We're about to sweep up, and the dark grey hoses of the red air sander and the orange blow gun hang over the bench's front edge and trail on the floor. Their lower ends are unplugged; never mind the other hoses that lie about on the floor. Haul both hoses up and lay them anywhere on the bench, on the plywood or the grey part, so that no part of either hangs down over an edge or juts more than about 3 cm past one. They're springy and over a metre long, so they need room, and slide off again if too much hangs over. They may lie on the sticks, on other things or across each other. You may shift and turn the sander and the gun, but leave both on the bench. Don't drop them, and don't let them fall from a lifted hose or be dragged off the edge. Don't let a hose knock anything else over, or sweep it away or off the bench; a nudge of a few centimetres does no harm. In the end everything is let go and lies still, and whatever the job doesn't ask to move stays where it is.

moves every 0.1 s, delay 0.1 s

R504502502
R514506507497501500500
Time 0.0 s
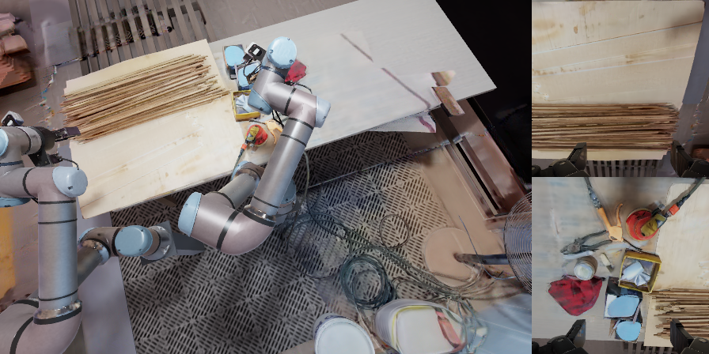C573 R502707412485588544406501466088 L331704352487587547405502469087

R531514515494503500500
R553525523490504501500
R577536529486506502500
R601549532483507503500
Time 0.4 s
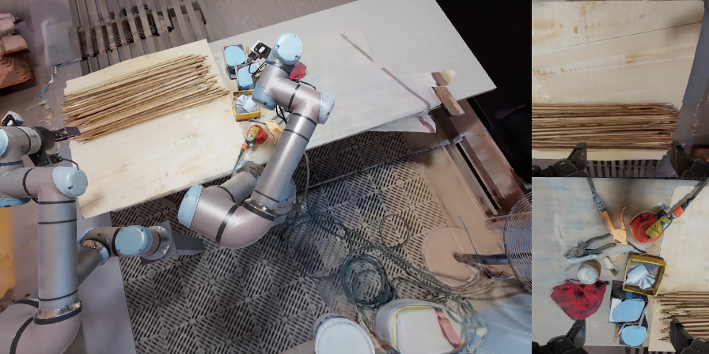C573 R511711416486591539405499468088 L331704352487587547405502469087

R624561529480508506500
R602551520484507505500
R616560511482507508500
R630571499481508511500
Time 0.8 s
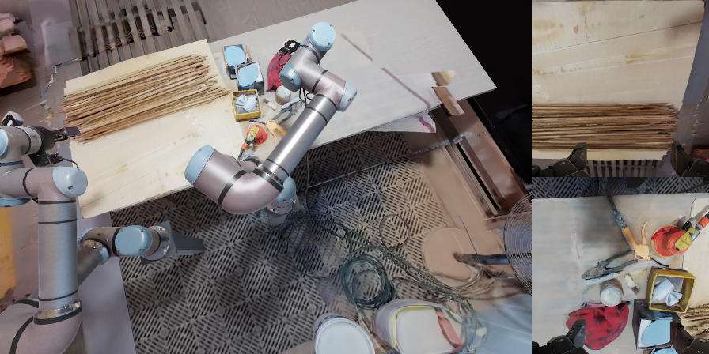C573 R537724423484595526404491475088 L331704352487587547405502469087

R606559496485506510500
R623573482484507514500
R591555483488505511500
R608571468487506515500
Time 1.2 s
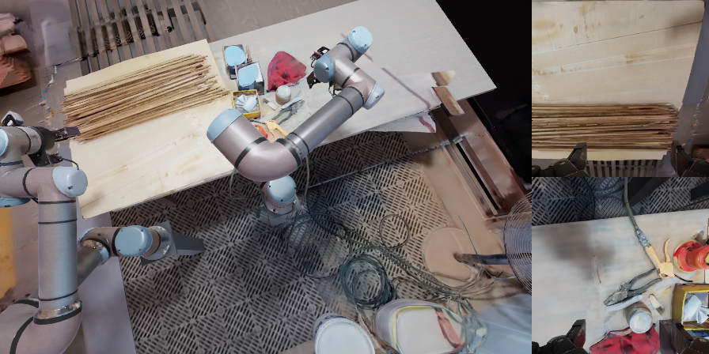C573 R565740421476596514404478483088 L331704352487587547405502469087

R582555472491505512500
R600573454490506516500
R576557462493505513500
R592576441493506518500
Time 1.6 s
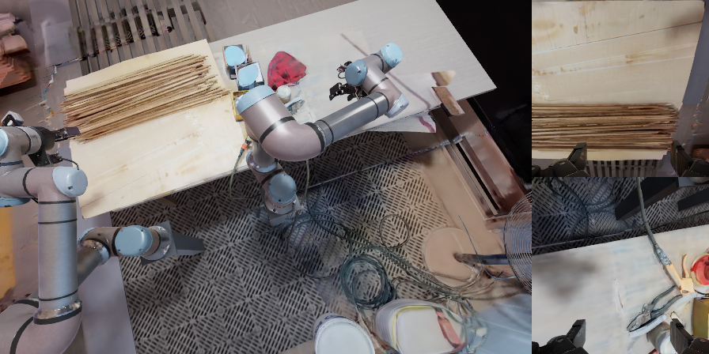C573 R587756413465594507406466489088 L331704352487587547405502469087

R569559452495505514500
R581578430495506520500
R560561444497505515500
R567579423498507520500
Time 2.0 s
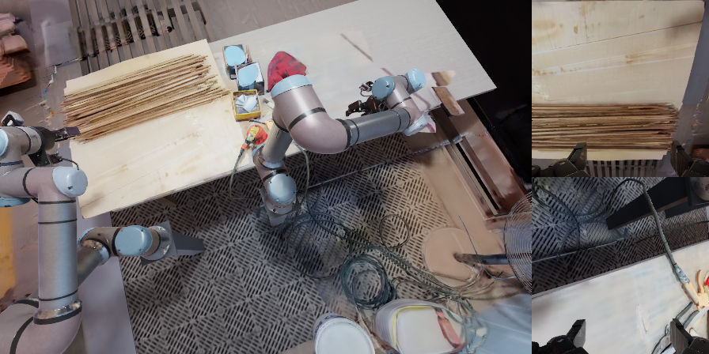C573 R606772399453588505412453496088 L331704352487587547405502469087

R567593404500508524500
R552577419501507520500
R548587405504508523500
R531564429503506517500
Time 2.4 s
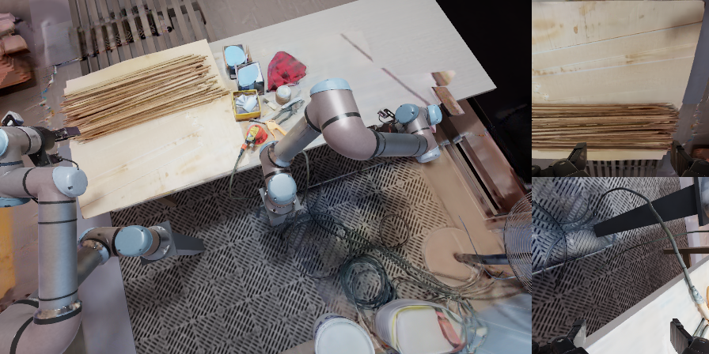C573 R620791379439579508421438501088 L331704352487587547405502469087

R527573418506507519500
R520579410508508521500
R514585403510509522500
R508567423509507517500
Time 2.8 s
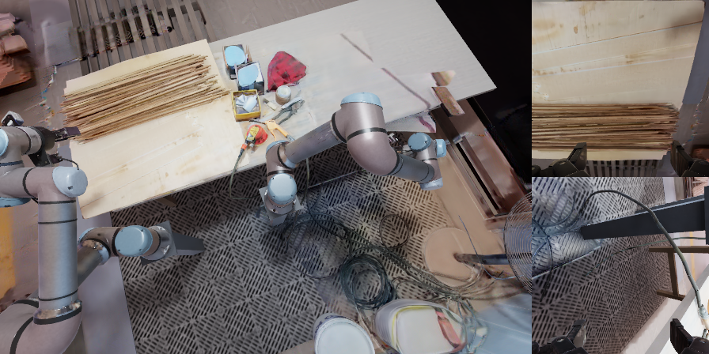C573 R627809359427567516433426502088 L331704352487587547405502469087

R501563427510507516500
R496556436510507514500
R493550444509506512500
R493539456507505510500
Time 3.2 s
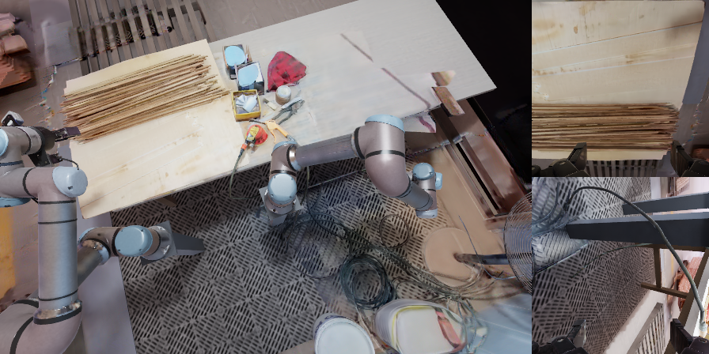C573 R627824342421555526443418499088 L331704352487587547405502469087

R494527471505504506500
R496516483503502504500
R498509491
R499504495
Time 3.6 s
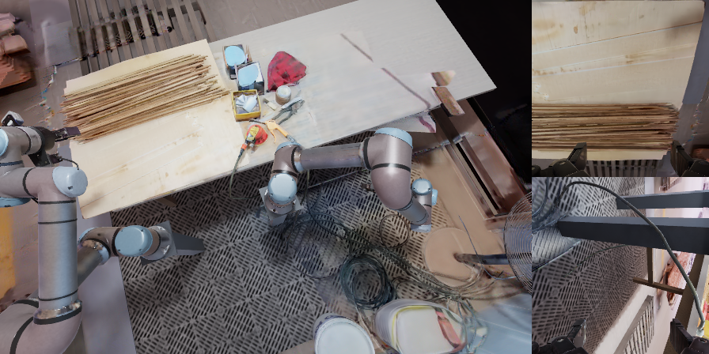C573 R625830335419550530447415497088 L331704352487587547405502469087

R500502497
hold
hold
hold
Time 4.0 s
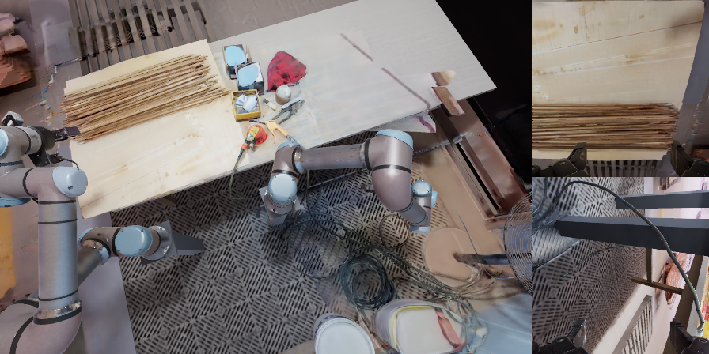C573 R625831334418549531448415497088 L331704352487587547405502469087

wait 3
R498504496
R494514482503499500500
R487530462507498499500
R476548439512496499500
R462565417517494498500
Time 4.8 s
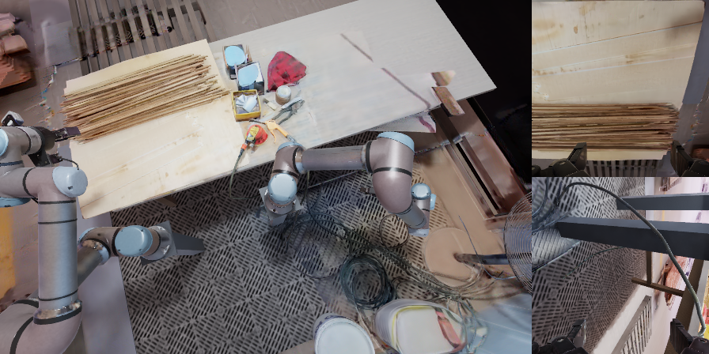C573 R624835329418548531447415493088 L331704352487587547405502469087

R445579401522493498500
R453564420518494498500
R438570416521494498500
R423575416525493497500
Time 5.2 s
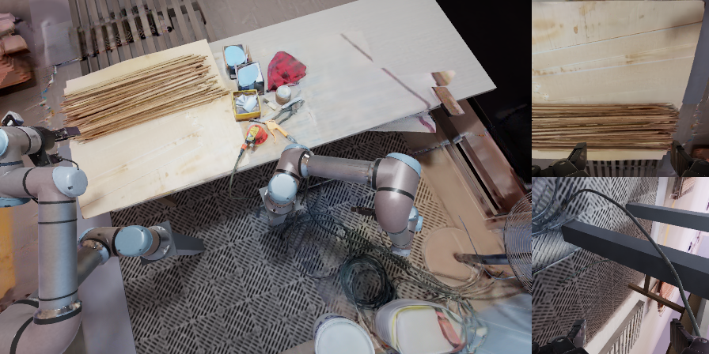C573 R613852307417544534447419477088 L331704352487587547405502469087

R435560434520495498500
R419566433524494497500
R407567437527494497500
R423553452522495497500
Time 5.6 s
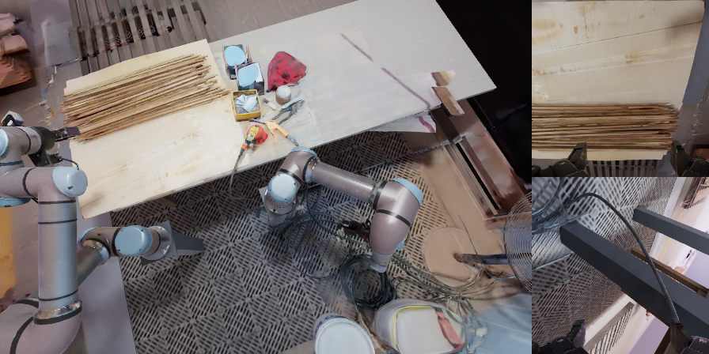C573 R595869289416539538446426459088 L331704352487587547405502469087

R412555457525495496500
R407553465526496496500
R402552472528496495500
R405548480528497495500
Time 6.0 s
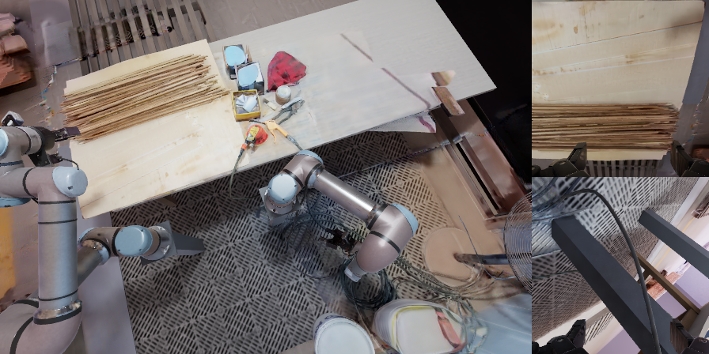C573 R573882279416534543446438443088 L331704352487587547405502469087

R417539488524497495500
R437529494519498496500
R459518498512499497500
R476510500507499498500
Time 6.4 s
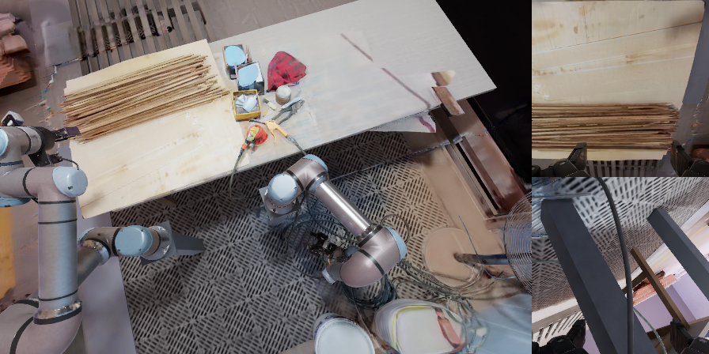C573 R554891276416528547445453431088 L331704352487587547405502469087

R488505501504500499500
R494502501
R497501501
hold
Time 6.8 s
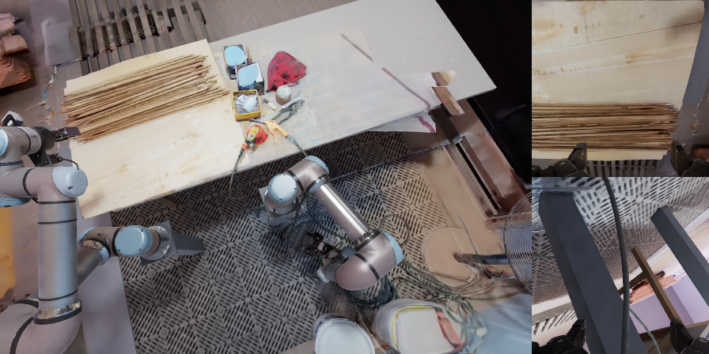C573 R551892276416528548445455429088 L331704352487587547405502469087

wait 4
L502502502
L507506506498500499500
L516513513496500498500
L527523521493500498500
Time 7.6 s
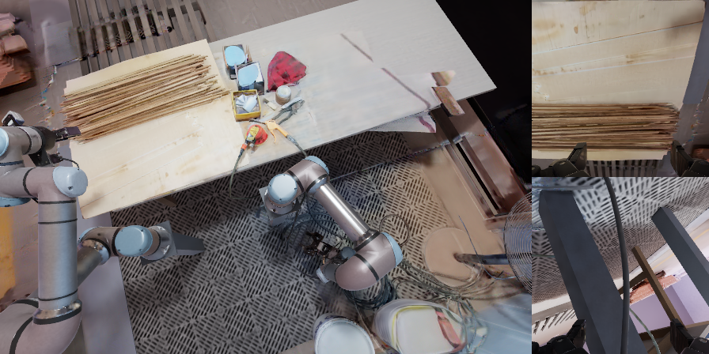C573 R551892276417527548445456429088 L332704353487587547405503469087

L540534528491500497500
L554543534488500497500
L568553537486500498500
L581561537484500500500
